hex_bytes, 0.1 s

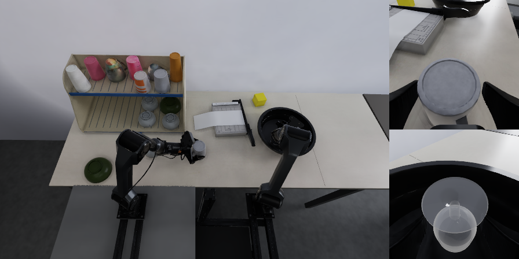R 590 974 597, 65 53 54, 64 0 -77, 80. L 43 949 454, 81 54 24, 29 -1 -96, 93. Camera 1017, 2 86 52, 100 -2 0

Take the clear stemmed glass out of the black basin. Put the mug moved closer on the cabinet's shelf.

80080080080080080033E800800800800800800122
